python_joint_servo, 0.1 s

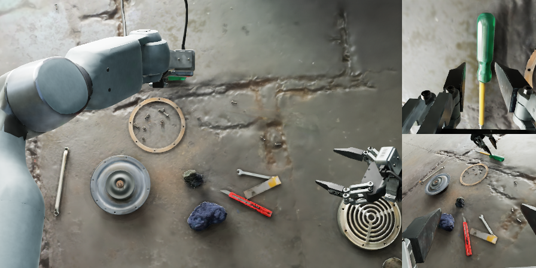R joints -71 29 7 84 48 1 -56, 357 -239 237, 29 84 -46, 83 -46 -33, 86. L joints -11 -83 117 -45 -66 18 18, 594 124 51, 25 -4 -97, -97 -8 -25, 32. Camera 136 -5 1332, 24 2 -97, 8 -100 0
right.servo_j([-1.239, 0.498, 0.117, 1.468, 0.830, 0.010, -0.983])
right.gripper.move(0.086)
left.servo_j([-0.185, -1.452, 2.034, -0.786, -1.147, 0.318, 0.316])
left.gripper.move(0.032)

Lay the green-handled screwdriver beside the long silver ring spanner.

right.gripper.move(0.087)
left.servo_j([-0.111, -1.470, 1.995, -0.687, -1.089, 0.309, 0.342])
